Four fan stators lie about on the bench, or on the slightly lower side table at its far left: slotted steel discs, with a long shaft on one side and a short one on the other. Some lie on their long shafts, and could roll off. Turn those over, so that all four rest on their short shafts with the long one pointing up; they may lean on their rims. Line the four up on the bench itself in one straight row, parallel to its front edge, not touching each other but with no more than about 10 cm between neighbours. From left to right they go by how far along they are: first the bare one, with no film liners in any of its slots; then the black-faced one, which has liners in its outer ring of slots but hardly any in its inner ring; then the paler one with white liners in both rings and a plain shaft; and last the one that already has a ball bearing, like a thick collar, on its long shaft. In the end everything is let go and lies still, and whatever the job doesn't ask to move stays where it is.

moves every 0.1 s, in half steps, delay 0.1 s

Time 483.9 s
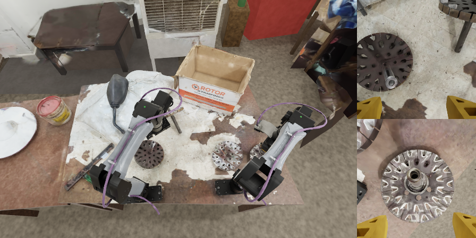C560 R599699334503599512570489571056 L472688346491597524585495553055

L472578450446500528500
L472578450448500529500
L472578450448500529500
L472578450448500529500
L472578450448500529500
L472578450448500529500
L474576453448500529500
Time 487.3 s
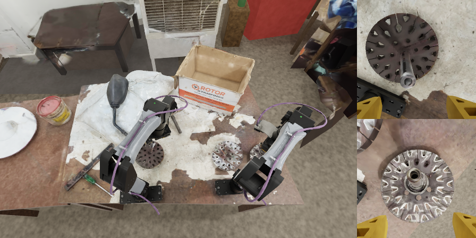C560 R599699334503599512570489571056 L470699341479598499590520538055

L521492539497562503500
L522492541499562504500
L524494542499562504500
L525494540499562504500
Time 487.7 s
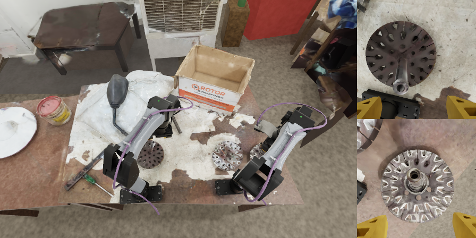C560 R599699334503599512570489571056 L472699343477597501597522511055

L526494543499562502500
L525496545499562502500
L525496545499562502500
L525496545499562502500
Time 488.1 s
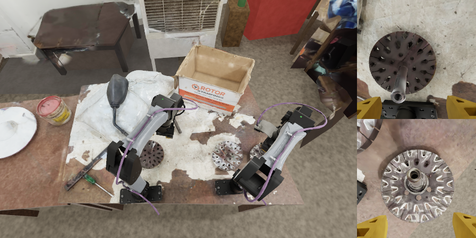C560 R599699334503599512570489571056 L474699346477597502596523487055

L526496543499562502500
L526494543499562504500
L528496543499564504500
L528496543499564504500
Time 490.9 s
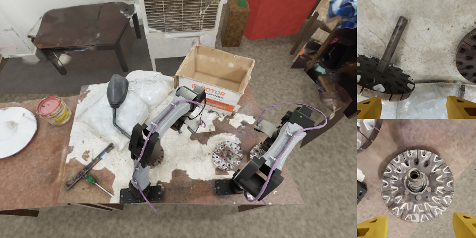C560 R599699334503599512570489571056 L495702367474595515445498416055

L537504526497552507500
L533504524498546506500
L532504521498542506500
L532504521498540506500
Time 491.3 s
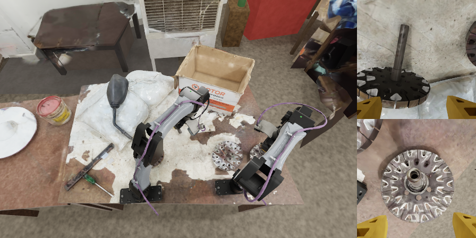C560 R599699334503599512570489571056 L498702368474595517431494428055

L534504522500540504500
L529504518500534504500
L523504518501524503500
L519504518502516501500
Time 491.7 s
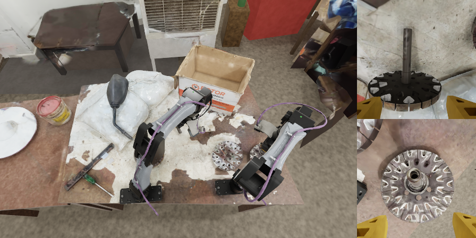C560 R599699334503599512570489571056 L501703368474595519420490441055

L516504519504510500500
L516502519504508500500
L516502519504506500500
L515502517504506500500
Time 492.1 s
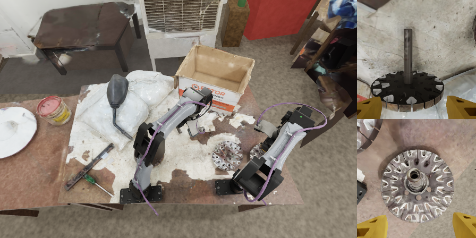C560 R599699334503599512570489571056 L502703368474595519419490442055

L515502517504506500500
L515502517504506500500
L515502517504506500500
L516502515503506499500
L516502515503506499500
L516502515503506499500
L516502515503506499500
L516502515503506499500
L513502511503506499500
L508502507
L504498506
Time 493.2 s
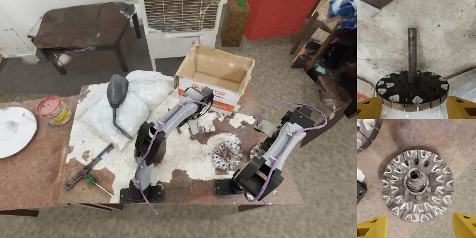C560 R599699334503599512570489571056 L503703370475595520418490444055

L502498505
L501498503
L501498503
L501498503
L501498503
L501498503
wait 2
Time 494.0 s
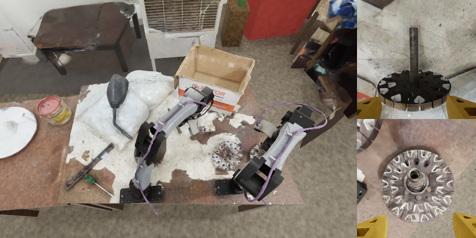C560 R599699334503599512570489571056 L503703370475595521417490445055

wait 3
L493528506
L487556512
L481568514
L478572517
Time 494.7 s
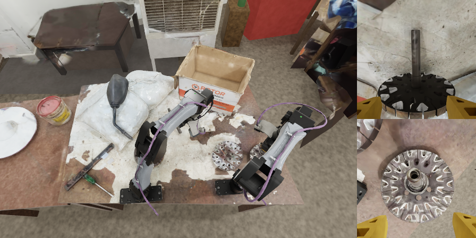C560 R599699334503599512570489571056 L503708370475595521417489446055

L476572527506498496500
L477568525504498495500
L477570525506500496500
L480566529507500494500
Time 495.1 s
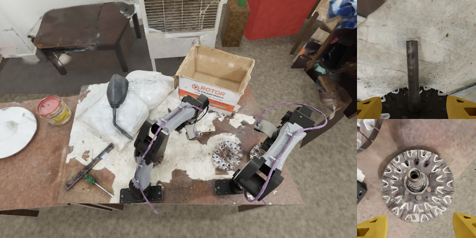C560 R599699334503599512570489571056 L500720372474594520416489446055

L480568524
L484548519
L486544518
L484546513
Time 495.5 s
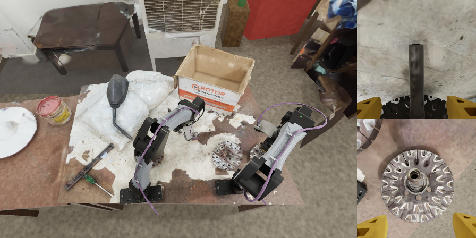C560 R599699334503599512570489571056 L499727375477594524416493446055

L479550509
L477550504494496504500
L480544503495496502500
L480538501495498502500
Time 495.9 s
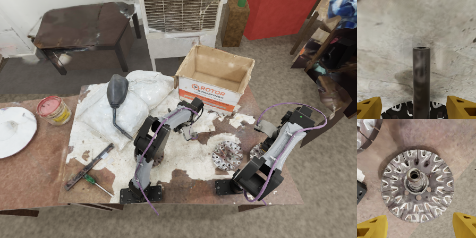C560 R599699334503599512570489571056 L498732377477594524416493447055

L478536500495498502500
L478536500495496502500
L479538498495496502500
L480534496494496504500
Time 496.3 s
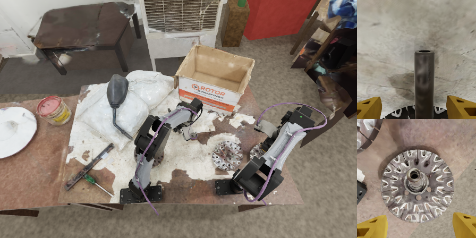C560 R599699334503599512570489571056 L497734378477594525416494447055

L481528494494496504500
L481522494495496502500
L481518494495496502500
L481518493495496502500
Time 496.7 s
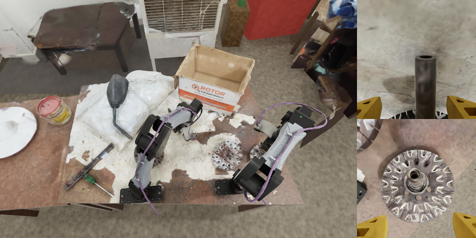C560 R599699334503599512570489571056 L497736379477594524416493447055

L480518492495496502500
L480518492495496502500
L480518492495496502500
L481518493495496502500
L481516493495498502500
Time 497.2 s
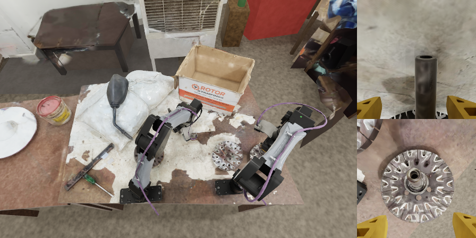C560 R599699334503599512570489571056 L497736379477594524416493446055

L486514492495498502500
L490512494
L490512494
L490512494
L490512494
L490512494
L490512494
L491510494
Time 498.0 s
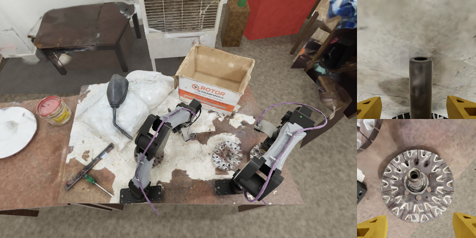C560 R599699334503599512570489571056 L496737378476594523416492446055

L495508496
L497506497
L499504497
L499504497
L499504497
L499504497
L499504497
L499504497
L499504497
L499504497
L499502497
hold
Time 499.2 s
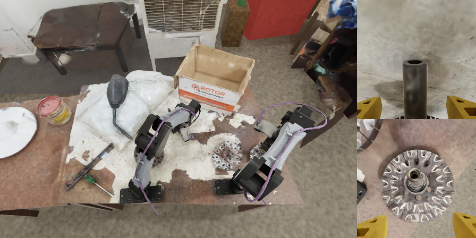C560 R599699334503599512570489571056 L495738378476594522417491446055

hold
hold
L501500498498500499460
L501500498498500499460
L501500498500500500476
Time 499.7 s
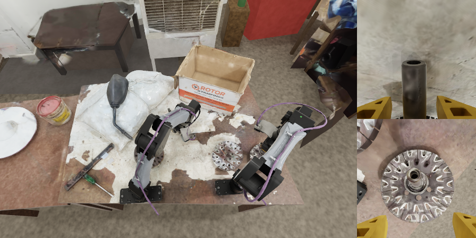C560 R599699334503599512570489571056 L495738378475594522417491446027

L503500499500500500494
L503500499500500500494
L503500499500500500495
L504468510507500499505
L507438524514500497500
L513406527519500497500
L518376531524500494500
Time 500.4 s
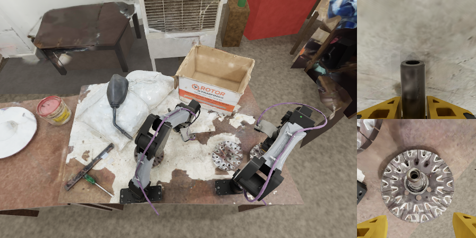C560 R599699334503599512570489571056 L495738378475594522417491446018

L533358509523498492500
L544346492522494489500
L542358493523496490500
L550354481517488483500
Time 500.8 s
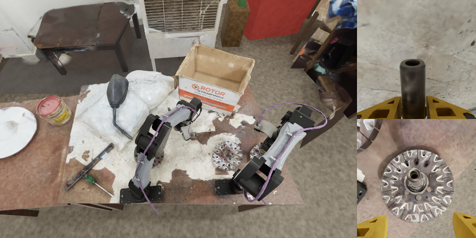C560 R599699334503599512570489571056 L498733376475595518417489445018

L537364493520488482500
L543354489516478476500
L511364515517470479500
L486372535514462480500
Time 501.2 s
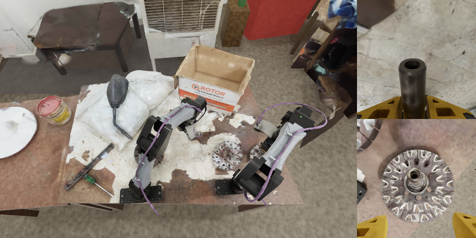C560 R599699334503599512570489571056 L502727374479597515420492441018

L459396548510462480500
L440422554503462482500
L435448550501472487500
L440470543499480493500
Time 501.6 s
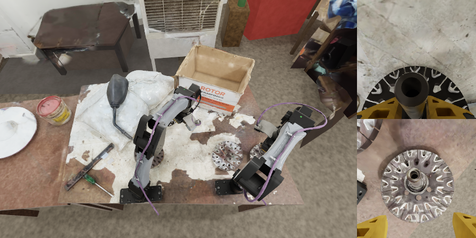C560 R599699334503599512570489571056 L497717381488598513430501428018

L451492530496490499500
L464506525494498500500
L472484528506500502490
L475460535517500505490
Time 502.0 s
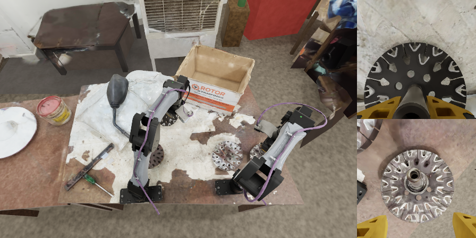C560 R599699334503599512570489571056 L489715388491599513436504423018

L484460530519500507490
L484462528519500507490
L484462528519500507490
L486462529519500507490
L486462529519500507490
L486462529519500507490
L487462527519500507490
L487462527519500507490
L478466522506500500490
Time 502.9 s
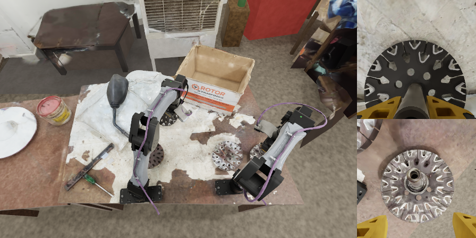C560 R599699334503599512570489571056 L488715388492599513436505423018

L471470519494500493490
L477438504493492491490
L488404487495486491490
L506378453501480492490
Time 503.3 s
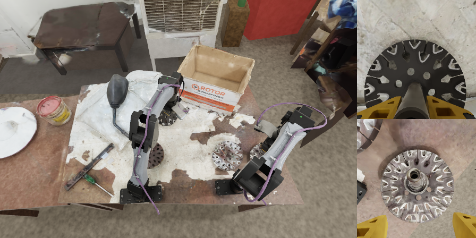C560 R599699334503599512570489571056 L486715390497600506438503422017

L521350425505474487490
L519352436512478485490
L518354455520484487490
L511356477529490488490
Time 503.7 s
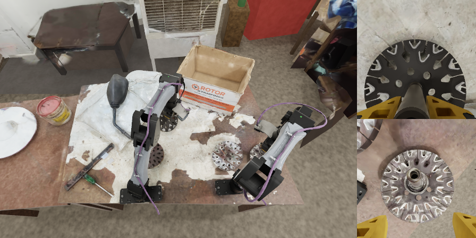C560 R599699334503599512570489571056 L487715383497600492444492417018

L504356491534492490490
L500358496536494491490
L499360493536494491490
L510362463530488488490
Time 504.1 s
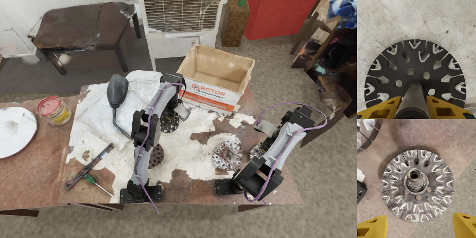C560 R599699334503599512570489571056 L488714382498600491445492417018

L510362463530488488490
L508364464530488490490
L517370442524484488490
L521380425519480486490
